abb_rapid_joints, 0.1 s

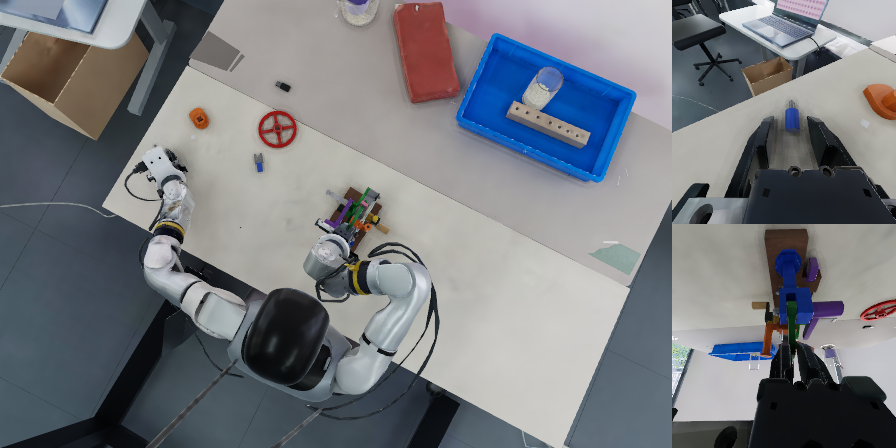R joints -120 -30 107 -38 -15 44 71, 265 -6 151, 61 -8 -79, 15 99 2, 7. L joints -14 62 -31 37 -95 -8 28, 268 484 14, 50 70 -51, 81 -58 0, 37. Camera 49 -72 1468, 16 7 -98, 40 -91 0
T_ROB_R: MoveAbsJ [-119.8,-30.0,107.1,-38.1,-14.8,44.2,71.4], vmax, fine, tool0;
T_ROB_R: g_MoveTo 6.7;
T_ROB_L: MoveAbsJ [-14.4,61.9,-31.0,36.5,-95.1,-8.2,28.0], vmax, fine, tool0;
T_ROB_L: g_MoveTo 36.5;

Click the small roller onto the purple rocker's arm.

T_ROB_R: g_MoveTo 0.0;
T_ROB_L: MoveAbsJ [-14.6,61.9,-31.3,36.4,-95.0,-7.7,28.0], vmax, fine, tool0;
T_ROB_L: g_MoveTo 0.0;
